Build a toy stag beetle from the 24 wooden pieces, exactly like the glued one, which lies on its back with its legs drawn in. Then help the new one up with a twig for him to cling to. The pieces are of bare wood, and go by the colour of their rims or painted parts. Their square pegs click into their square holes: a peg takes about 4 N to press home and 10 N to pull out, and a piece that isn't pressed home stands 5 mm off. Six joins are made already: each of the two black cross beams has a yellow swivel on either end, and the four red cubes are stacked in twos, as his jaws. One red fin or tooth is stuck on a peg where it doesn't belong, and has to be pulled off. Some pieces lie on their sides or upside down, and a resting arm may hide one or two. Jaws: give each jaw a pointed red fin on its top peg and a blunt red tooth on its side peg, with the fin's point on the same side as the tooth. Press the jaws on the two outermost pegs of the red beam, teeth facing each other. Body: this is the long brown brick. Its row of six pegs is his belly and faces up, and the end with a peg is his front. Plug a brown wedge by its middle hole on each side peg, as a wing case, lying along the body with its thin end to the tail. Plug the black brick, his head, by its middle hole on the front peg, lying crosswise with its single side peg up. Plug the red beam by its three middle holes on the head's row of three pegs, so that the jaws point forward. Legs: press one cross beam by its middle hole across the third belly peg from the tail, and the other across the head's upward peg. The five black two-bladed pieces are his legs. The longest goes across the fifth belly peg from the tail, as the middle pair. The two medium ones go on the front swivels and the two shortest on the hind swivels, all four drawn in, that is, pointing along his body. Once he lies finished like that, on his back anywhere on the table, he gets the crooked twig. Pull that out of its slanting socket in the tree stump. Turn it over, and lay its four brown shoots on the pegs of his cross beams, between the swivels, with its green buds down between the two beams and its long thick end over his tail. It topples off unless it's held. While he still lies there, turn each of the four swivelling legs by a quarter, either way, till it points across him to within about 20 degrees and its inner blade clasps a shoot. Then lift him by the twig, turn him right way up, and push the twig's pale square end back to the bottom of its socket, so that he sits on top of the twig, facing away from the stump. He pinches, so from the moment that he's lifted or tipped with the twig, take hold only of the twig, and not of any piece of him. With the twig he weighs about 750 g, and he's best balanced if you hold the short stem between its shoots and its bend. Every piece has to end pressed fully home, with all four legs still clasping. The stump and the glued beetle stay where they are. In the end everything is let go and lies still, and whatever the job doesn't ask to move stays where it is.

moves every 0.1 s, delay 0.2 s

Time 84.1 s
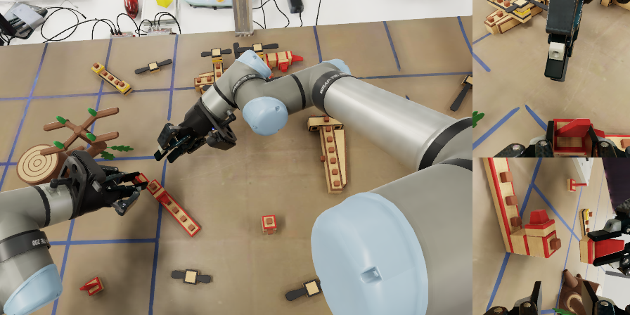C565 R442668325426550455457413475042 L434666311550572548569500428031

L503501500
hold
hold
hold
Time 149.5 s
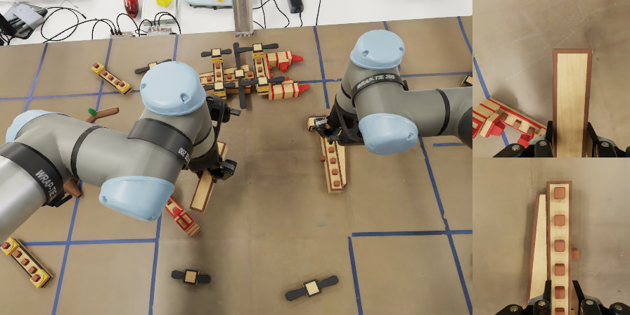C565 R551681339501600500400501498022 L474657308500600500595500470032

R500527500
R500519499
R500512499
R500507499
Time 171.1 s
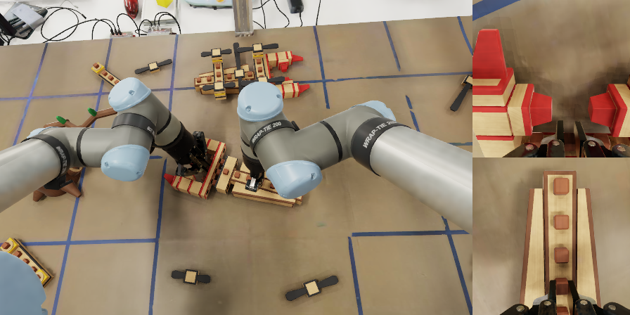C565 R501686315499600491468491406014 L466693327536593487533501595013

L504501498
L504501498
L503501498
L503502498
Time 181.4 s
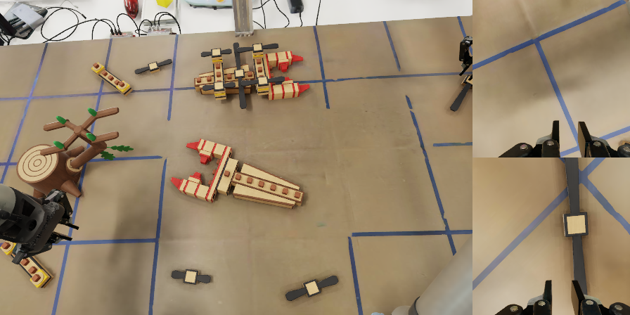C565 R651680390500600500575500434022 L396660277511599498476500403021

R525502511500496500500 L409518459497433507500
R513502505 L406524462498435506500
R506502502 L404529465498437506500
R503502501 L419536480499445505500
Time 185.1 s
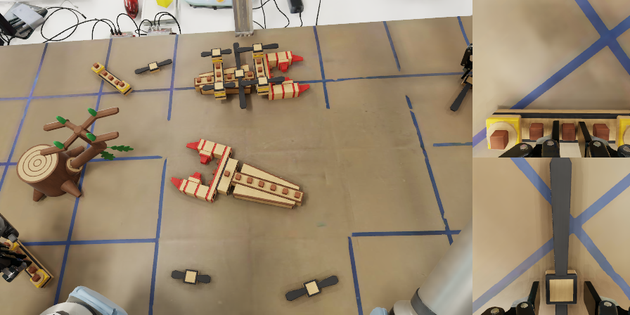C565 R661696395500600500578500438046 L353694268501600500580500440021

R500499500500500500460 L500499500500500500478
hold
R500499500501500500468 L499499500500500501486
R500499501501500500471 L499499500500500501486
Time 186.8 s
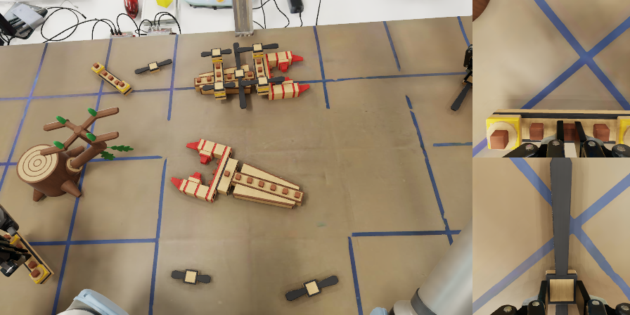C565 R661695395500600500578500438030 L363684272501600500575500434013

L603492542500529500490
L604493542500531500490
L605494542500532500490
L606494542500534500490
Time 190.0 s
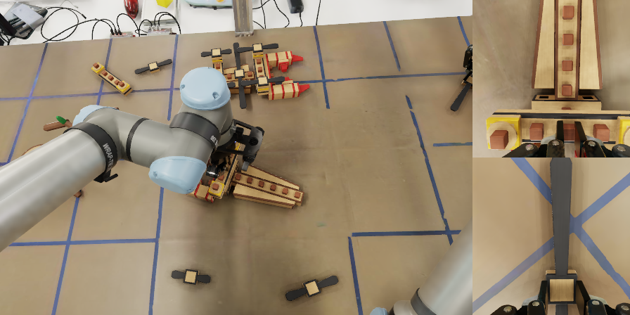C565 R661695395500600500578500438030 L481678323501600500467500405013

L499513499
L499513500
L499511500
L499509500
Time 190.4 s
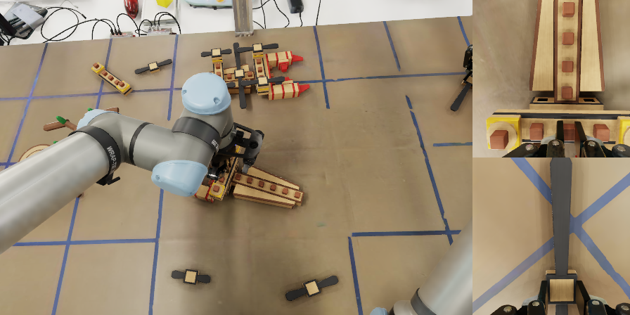C565 R661695395500600500578500438030 L481681322501600500467500405013

L499507500
L499506500
L499505500
L499505500
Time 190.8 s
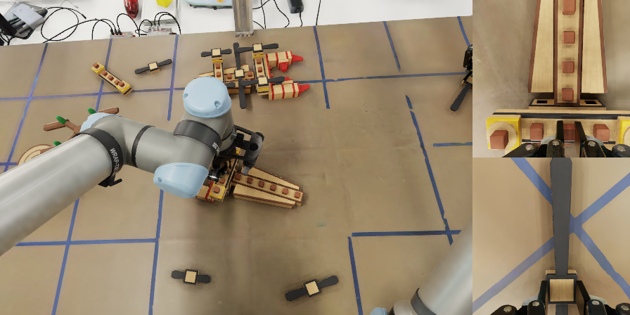C565 R661695395500600500578500438030 L481683323501600500467500405014

L499504500
L499503500
L499502500
L499502499
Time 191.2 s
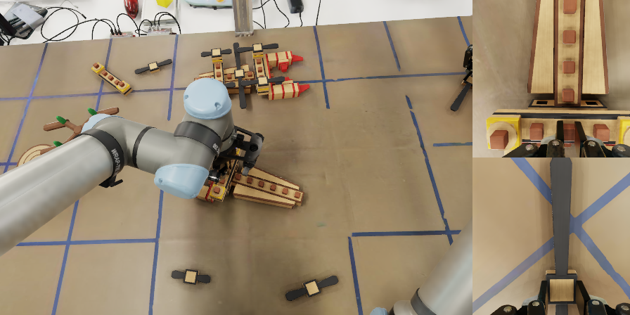C565 R661695395500600500578500438030 L481683323501600500467500405014

L499502499
L499502499
L500500500
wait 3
L499497499
L498493499
L498493499
L499494499
L499495500
L499496501
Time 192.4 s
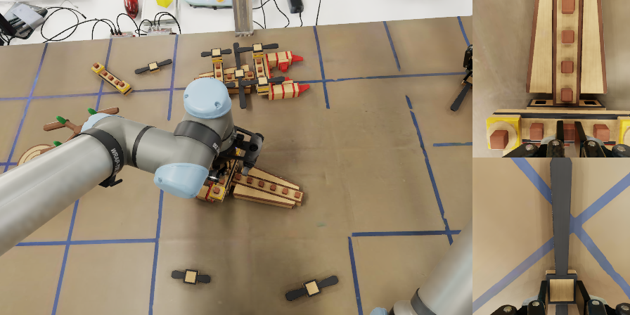C565 R661695395500600500578500438030 L480683322501600499467499405014

L499497501
L499497501
L500498501
hold
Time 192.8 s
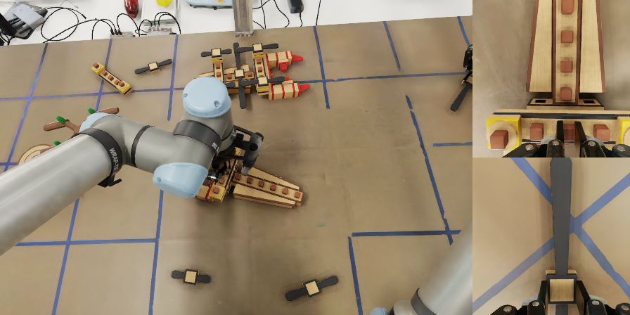C565 R661695395500600500578500438030 L480682322501600499467500405014

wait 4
L500502500
L500504500501501499490
L500505500
L500506499
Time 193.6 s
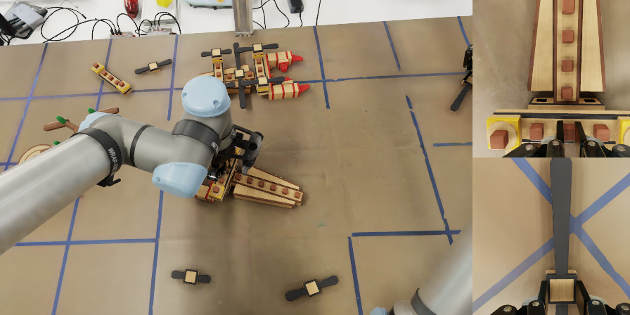C565 R661695395500600500578500438030 L480682323501600500467500405014

L499506499
L499506499
L499506499
L499506499
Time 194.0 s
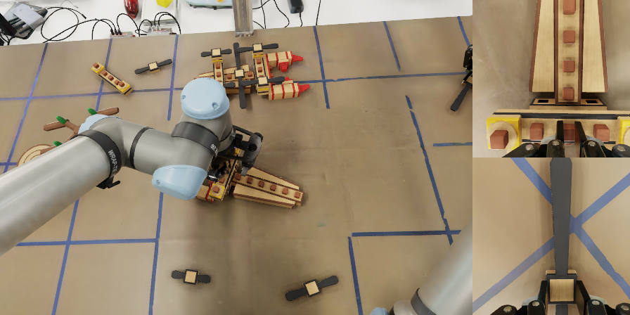C565 R661695395500600500578500438030 L480682323502600501467502406014

L499505499
L499504498
L499504498
L499503498
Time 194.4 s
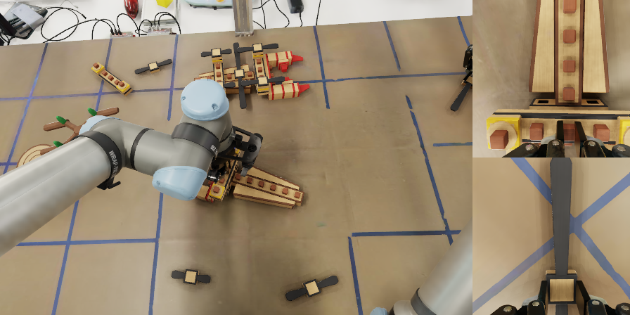C565 R661695395500600500578500438030 L480683323502600501467502406014

L499503499
L500502499
hold
hold
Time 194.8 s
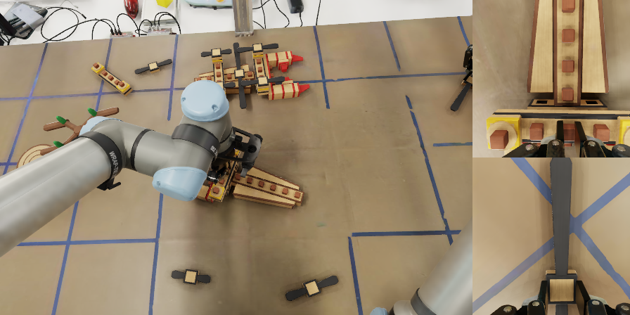C565 R661695395500600500578500438030 L480684323502600501467501406014

hold
L500501500
L500502500
L500504500
L500505500
L500506500
L500506500
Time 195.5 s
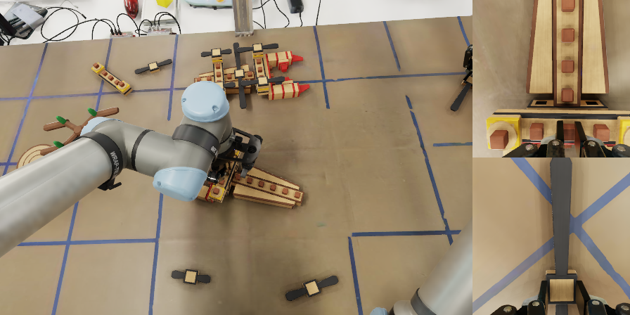C565 R661695395500600500578500438030 L480685322502600500467501406014

L500505500
L500504500
L500502500
hold
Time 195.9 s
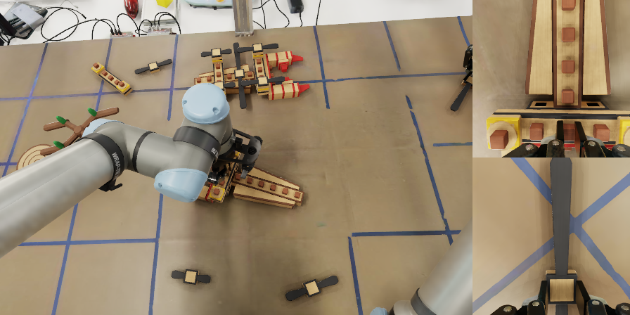C565 R661695395500600500578500438030 L480686322502600500467501406014

hold
hold
R500492500 L500500500500500500514
R500483500 L500499500500500500507
R492471496 L500499500500500500507
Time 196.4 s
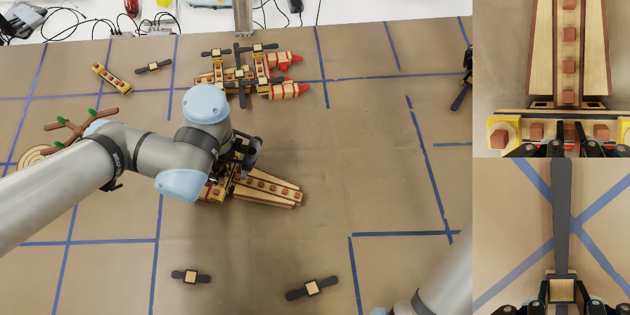C565 R661695395500600500578500438030 L480686322502600500467501406014

R483460493 L500499500500500500507
R459464482501498500490 L500491500
R436473471 L500483500
R418482463501496500490 L493470507500498500500
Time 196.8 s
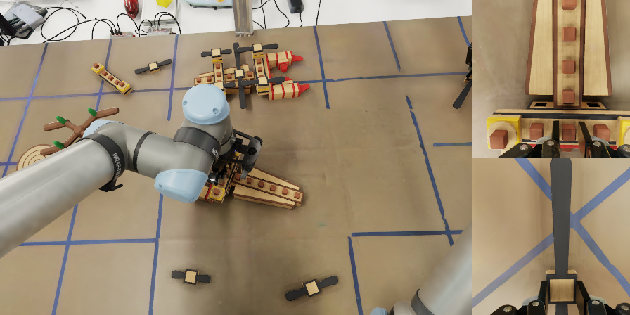C565 R658689394500600499578500438030 L480686322502600500467501406020

R407488457501495500490 L486457514501496500500
R400491454500495500490 L465464533500490500500
R398493452500494500490 L447474549500485500500
R396493452500494500490 L431485563500479500500
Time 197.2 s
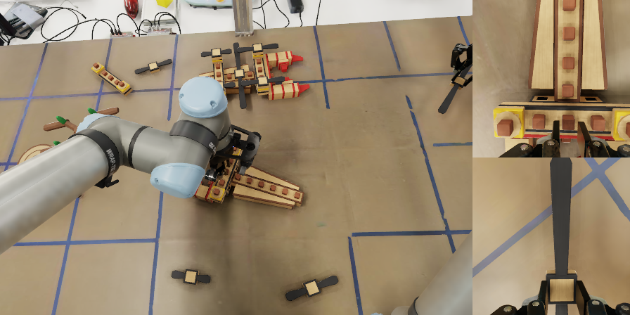C565 R639685385500600500580500440030 L478680324502600500468501405020

R396494451500494500490 L422493572500475500500
R396494451501493500490 L416500576500471501500
R396494451501493500490 L414502578500468501500
R396494451501493500490 L412503579500466501500
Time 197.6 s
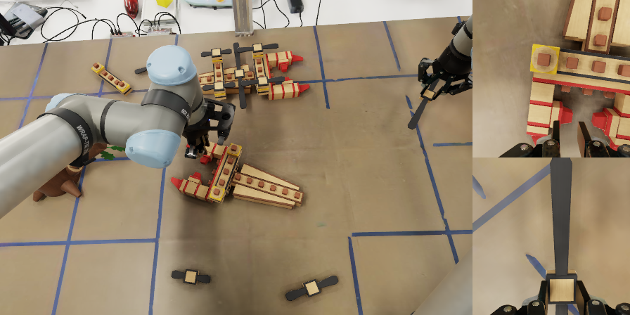C565 R614684373499600499583500445030 L462676339502600500486500401020

R396494451500493500490 L411503579499464501500
R396494451500493500490 L411503579499463500500
R396494451500493500490 L411504579499462500500
R396494451500493500490 L411504579500462500500
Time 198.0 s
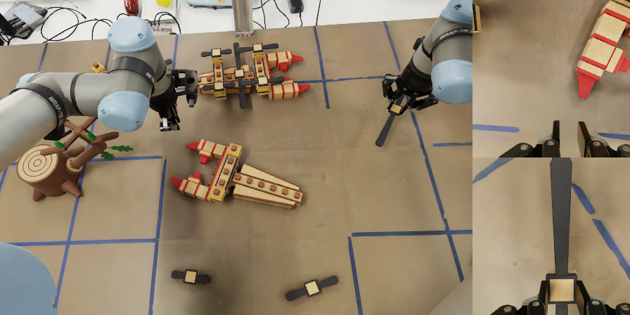C565 R589683361499600500586500450030 L441677358501600500514500401020

R396494451501493500490 L411504580500463500500
R396495451501493500490 L411504580500464501500
R396495451501493500490 L411504580500465501500
R396495451500493500490 L412504578500467501500
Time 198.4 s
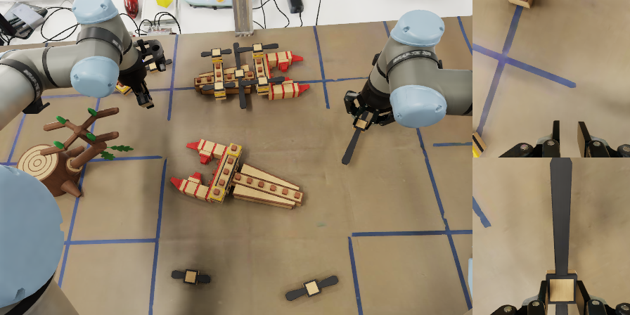C565 R564681350499600500589500455030 L420678377501600500544500410020

R396494451500493500490 L412504577500469501500
R396494451500493500490 L420503570500474500500
R396494450500494500490 L427503564500478500500
R397494450500494500490 L440503552500483500500
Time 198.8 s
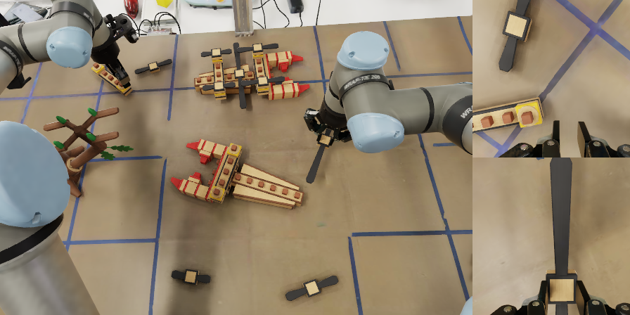C565 R538680338499600500592500460030 L399679396500600500567500425020

R398495451500495500490 L452502542500487500500
R407495456500496500490 L467501528500492500500
R416495461501496500490 L480501517500495500500
R432497468 L489500509
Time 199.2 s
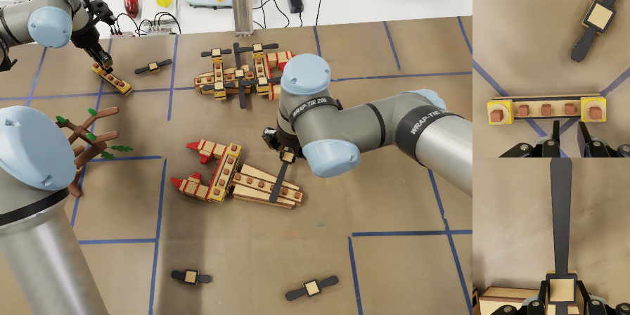C565 R514679326499600499593500464030 L385680408500600500576500435020

R445497474 L494500505
R463498482 L497500502
R477499489 L498500501
R487499494
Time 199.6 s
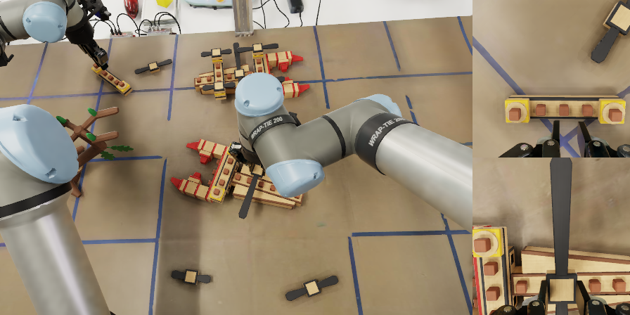C565 R498678319499600500594501467030 L383680411500600500577500437020

R493499498
R497499499
hold
hold
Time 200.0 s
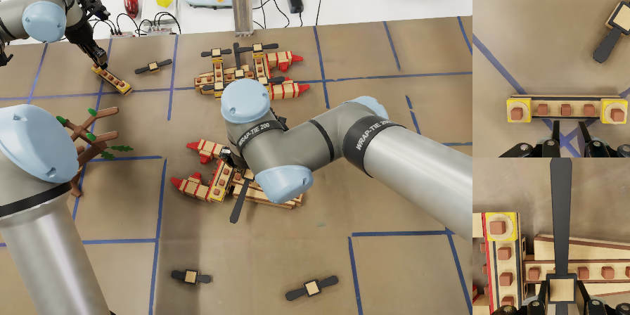C565 R495678317499600500594501467030 L382680411500600500578500437020

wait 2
R501503501 L501504500
R501506500499500500490 L501508500
R501508500 L500511500
R501509500 L500514500
R500508500 L500516500
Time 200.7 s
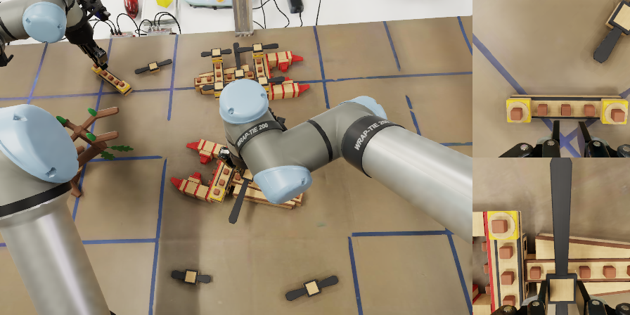C565 R495679317500600500594500467030 L382681411500600500578500437020

R500508499 L500517500
R500507499 L501517500
R501507499 L501517500
R501507499499500500490 L500517500
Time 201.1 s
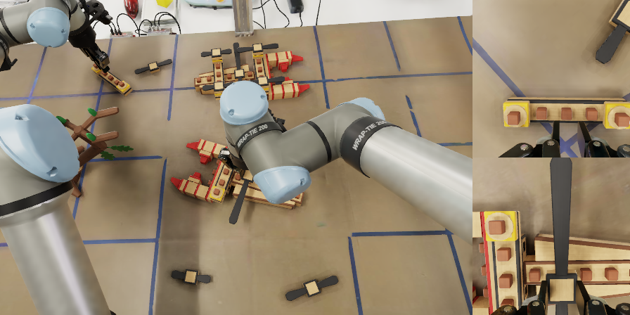C565 R495680317500600499594500467030 L383684411500600500578500437020

R501507499 L500517500
R500507500 L500518500
R501508500 L500518500
R500508500 L500517500
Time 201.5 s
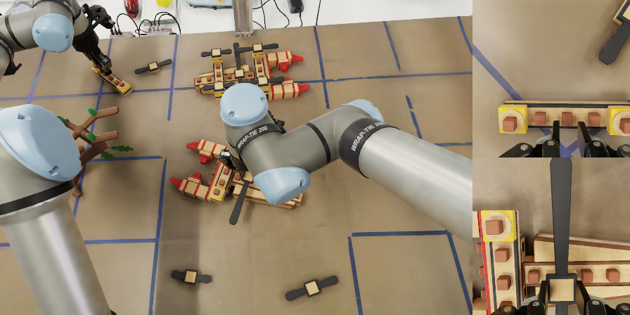C565 R495682317500600499594500467030 L383688411500600500578500437020

R501507500 L500517500
R501506500 L500516500
R501506500 L500513500
R501505500 L500509500
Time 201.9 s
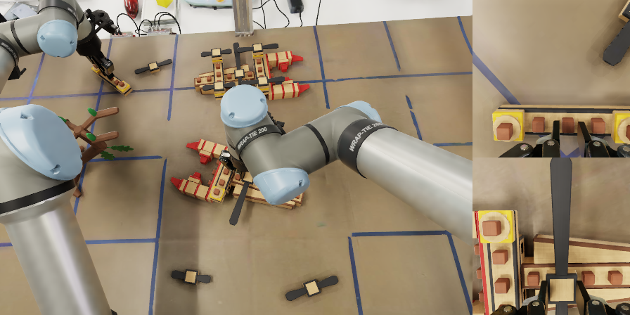C565 R495683317500600499594500467030 L383692411500600500578500437020

R500505500 L500506500
R500505499 L500503500
R500504499
R501503499
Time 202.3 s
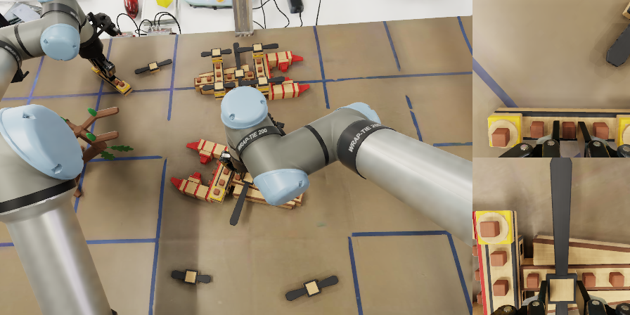C565 R495684317500600499594500467030 L383694411500600500578500437020

R501502499
R500502500
R500502500
hold
L500500500500500500479
R500502500 L500500500500500500479
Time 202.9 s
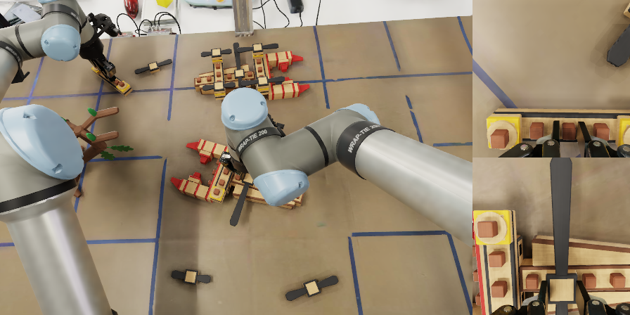C565 R495685317500600499594500467030 L383694411500600500578500437020

L500500500500500500479
hold
L500500500500500500486
L500500500500500500486
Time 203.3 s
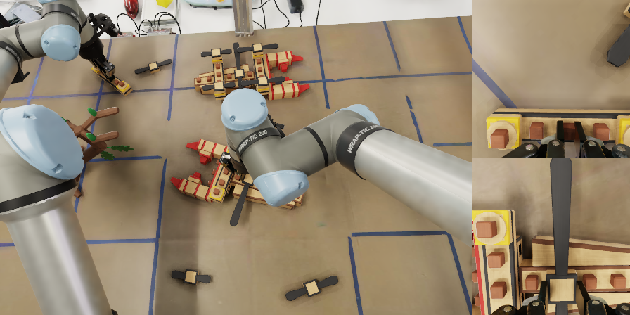C565 R495686317500600499594500467030 L383694411500600500578500437013

L500500500500500500486
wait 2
R500501500
R500503500
R500504500
R500506500
R500506500
R500505500
R500504500
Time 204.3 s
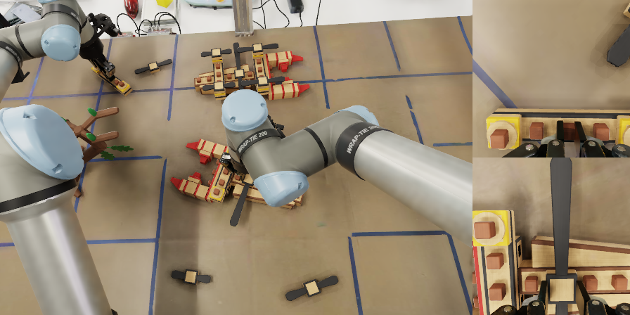C565 R495687317499600499594500467030 L383694411500600500578500437013

R500503500
hold
hold
R500500500500500500514 L500491500
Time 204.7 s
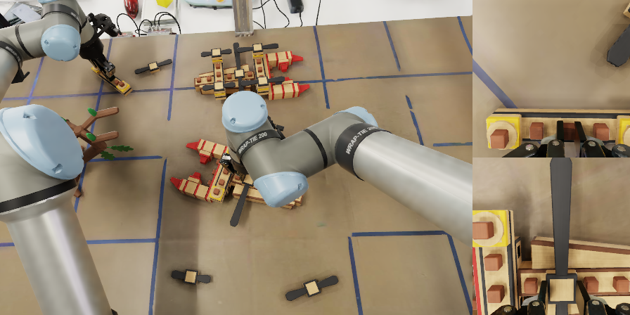C565 R495687317499600499594500467030 L383694411500600500578500437013

R500498500500500500506 L500482500
R500498500500500500506 L509467493500502500490
R500498500499500500506 L517453487500504500490
R500491500 L538448471500508500490
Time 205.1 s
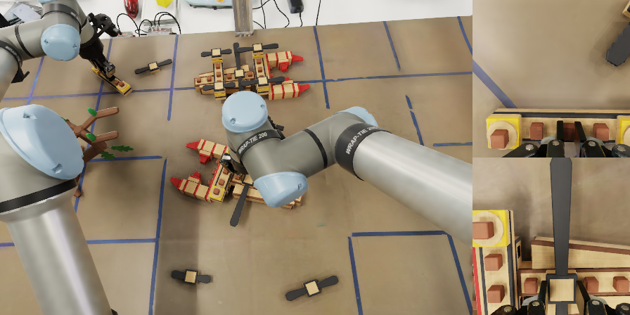C565 R495687317499600499594500467032 L383693410500600499578499437013

R501484500 L558450456500512500490
R509471497 L573453444500517500490
R517460494 L582455436501520500490
R543466485501501500500 L587456432501523500490
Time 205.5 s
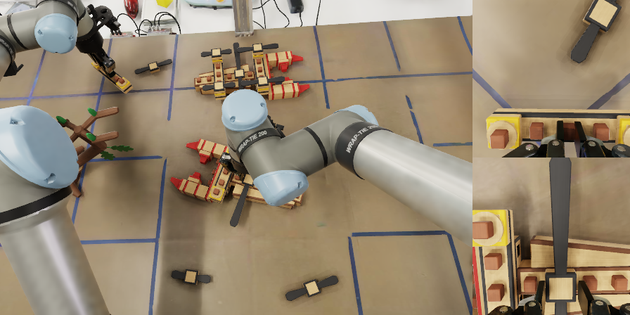C565 R495685317500600498594500467036 L392682403500600499573499431013

R566476476501502500500 L589457430501525500490
R586488467501503500500 L591460428501527500490
R598496462501504500500 L592463428501528500490
R604500459501504500500 L593468427501529500490
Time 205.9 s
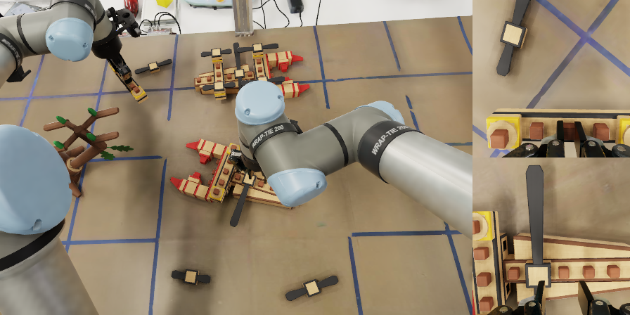C565 R506678313500600498594500466036 L413672387500600499558499419013

R607503458500505500500 L594473426500530500490
R608504457500505500500 L594479425500530500490
R608504457500505500500 L595485425500531500490
R608505457501505500500 L595492424501531500490
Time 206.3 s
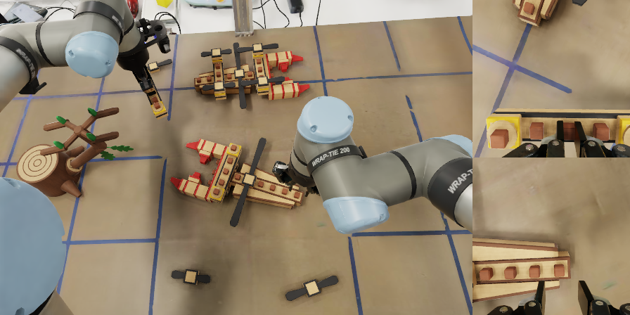C565 R531678304499600498593500463036 L436665370500600499537499407013

R608505457501505500500 L595498424501531499490
R608505456501506500500 L595506424501530499490
R608505456501506500500 L594511425501529499490
R607505456500506500500 L594517425501528500490
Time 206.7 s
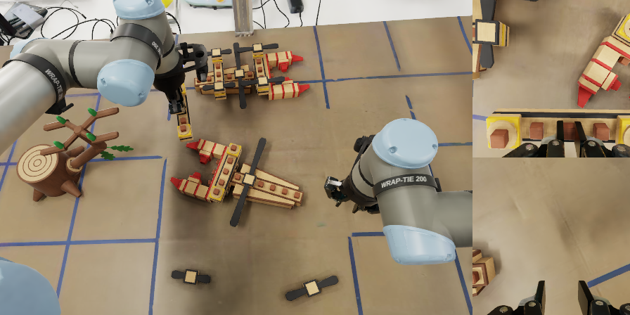C565 R558679294499600499591500459036 L459664352500600499512499401013

R607506456500506500500 L594521426500527500490
R607506456500505500500 L593523426500526500490
R607506456500505500500 L591524427500524500490
R606505456501504500500 L584523433501521500490
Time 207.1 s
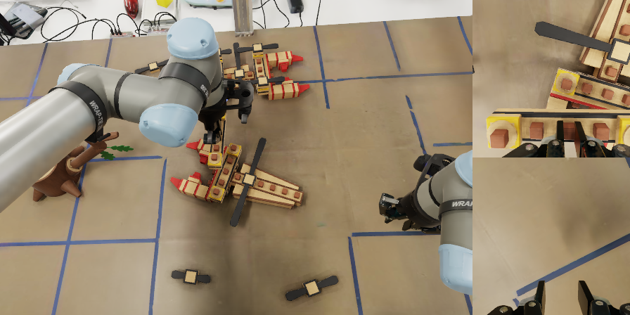C565 R584680284499600499589500454036 L482668334500600499489499401013

R605505456501504500500 L577522438500517500490
R596504460501504500500 L562519449500513500490
R588504463500503500500 L551516459500510500490
R571503470 L534511472500506500490
